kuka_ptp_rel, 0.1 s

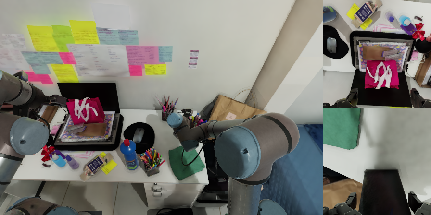R joints 113 -66 120 -156 -127 72, 515 -200 56, 39 -50 -78, 79 61 0, 87. L joints 73 -126 111 -103 -81 -16, 377 453 434, 50 1 -87, -4 100 -1, 88. Camera -97 45 947, 66 -4 -75, -4 -100 2

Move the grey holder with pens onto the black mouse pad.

R: PTP_REL {A1 1.55, A2 0.06, A3 -0.23, A4 0.97, A5 -1.26, A6 1.39}
R: GRIP(87.6)
